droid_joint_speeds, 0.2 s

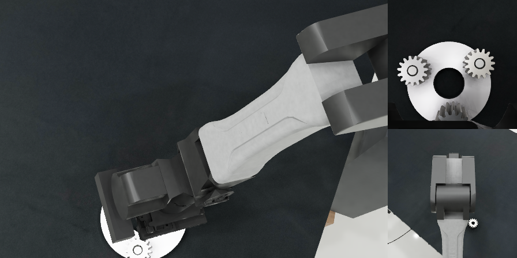R joints 38 128 69 -11 0 0, 319 245 31, 28 20 -94, 61 -80 1, 47. Camera 258 347 916, 9 -24 -97, -94 -34 0

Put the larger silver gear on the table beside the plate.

[0.01, -0.35, 0.00, -0.06, 0.03, 0.02, 0.54]
